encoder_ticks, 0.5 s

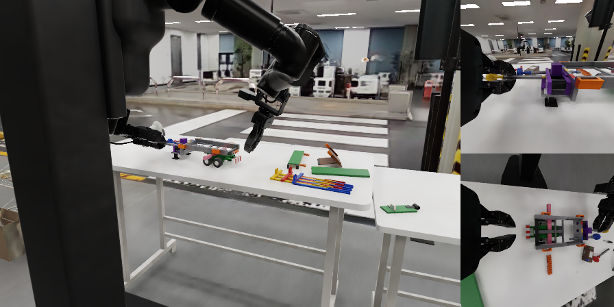R joints -39 -52 56 -94 -6 32 58, 447 -219 85, 5 41 -91, 99 -13 0, 19. L joints -6 41 -49 -94 -44 33 4, 502 225 50, 90 -11 -42, -42 5 -91, 11. Camera -728 -628 412, 89 37 -27, 39 -92 0
1606,1462,2687,977,1984,2410,2710,19,1976,2509,1491,974,1553,2420,2094,11

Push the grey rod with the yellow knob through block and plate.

1606,1462,2687,977,1984,2410,2710,20,1975,2504,1488,971,1549,2424,2092,0
